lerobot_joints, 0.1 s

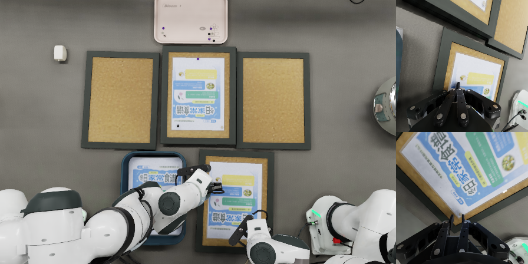R joints 69 -1 37 -166 26 157 30, -95 -238 40, -13 -15 -98, 79 -61 -1, 26. L joints -76 31 -10 -133 -36 191 -57, 111 -67 26, 8 -42 -90, 17 -89 43, 0. Camera 209 -1 1267, 9 0 -100, 0 -100 0
{"right_j1.pos": 68.5, "right_j2.pos": -1.2, "right_j3.pos": 37.1, "right_j4.pos": -166.2, "right_j5.pos": 26.1, "right_j6.pos": 156.5, "right_j7.pos": 29.5, "right_grip.pos": 30, "left_j1.pos": -75.9, "left_j2.pos": 30.7, "left_j3.pos": -9.9, "left_j4.pos": -133.2, "left_j5.pos": -36.4, "left_j6.pos": 191.2, "left_j7.pos": -57.0, "left_grip.pos": 0}

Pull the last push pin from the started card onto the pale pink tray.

{"right_j1.pos": 68.4, "right_j2.pos": -1.5, "right_j3.pos": 36.9, "right_j4.pos": -167.4, "right_j5.pos": 26.7, "right_j6.pos": 157.6, "right_j7.pos": 29.4, "right_grip.pos": 29, "left_j1.pos": -75.8, "left_j2.pos": 31.4, "left_j3.pos": -9.8, "left_j4.pos": -133.0, "left_j5.pos": -36.3, "left_j6.pos": 191.4, "left_j7.pos": -57.0, "left_grip.pos": 0}
